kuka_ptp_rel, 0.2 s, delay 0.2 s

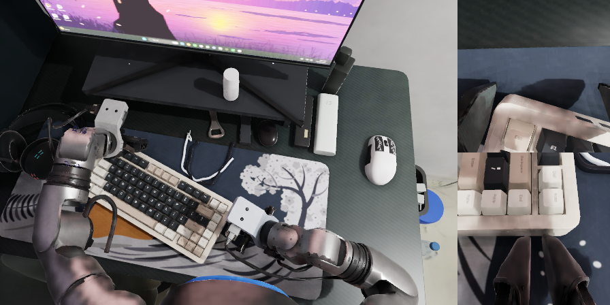R joints -37 -44 43 -43 60 64 -12, 193 11 20, 29 67 -68, 92 -40 -1, 10. L joints -56 59 -24 31 -49 67 -15, 357 272 23, 45 -8 -89, -13 -99 2, 82. Camera 90 11 670, 37 3 -93, 8 -100 0

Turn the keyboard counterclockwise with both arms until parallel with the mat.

R: PTP_REL {A1 -1.46, A2 -0.82, A3 1.08, A4 1.14, A5 -2.53, A6 -1.52, A7 4.38}
R: GRIP(9.6)
L: PTP_REL {A1 2.65, A2 1.44, A3 3.18, A4 -2.30, A5 -2.41, A6 1.59, A7 2.92}
